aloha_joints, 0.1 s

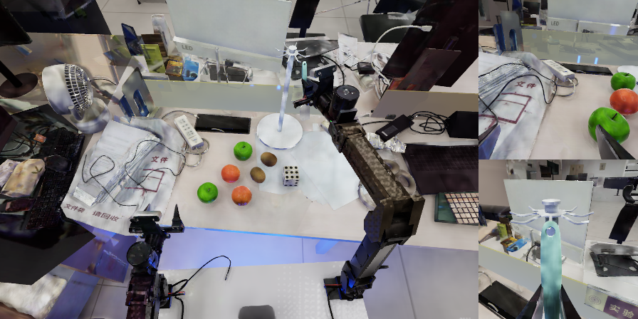R joints 6 102 92 7 -13 -1, 560 -197 365, 94 34 -7, 34 -94 1, 15. L joints 0 2 1 -4 3 -1, 243 287 160, 99 -6 -11, -6 -100 2, 88. Camera -82 30 934, 54 0 -84, -4 -100 -3
[0.007, 0.031, 0.019, -0.066, 0.047, -0.017, 1.00, 0.113, 1.775, 1.609, 0.123, -0.230, -0.025, 0.18]

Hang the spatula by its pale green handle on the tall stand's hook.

[0.007, 0.031, 0.019, -0.066, 0.047, -0.017, 1.00, 0.118, 1.782, 1.617, 0.130, -0.225, -0.024, 0.00]
